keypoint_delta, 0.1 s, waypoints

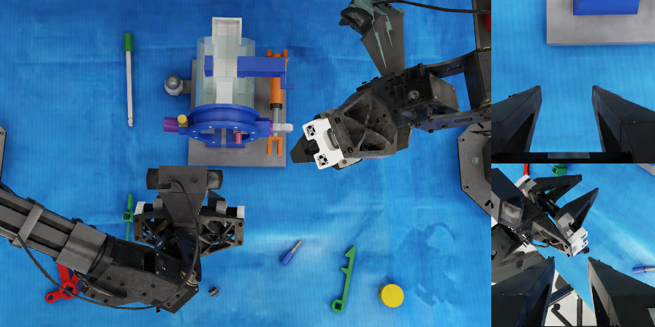R 83 539 131, -66 75 -10, 67 64 38, 20. L -57 733 108, 3 77 64, 100 -1 -4, 31. Camera 809, 2 98 21, 100 -2 0

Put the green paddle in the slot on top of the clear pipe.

R500499500503503502497497499 L462501493492519474500517474
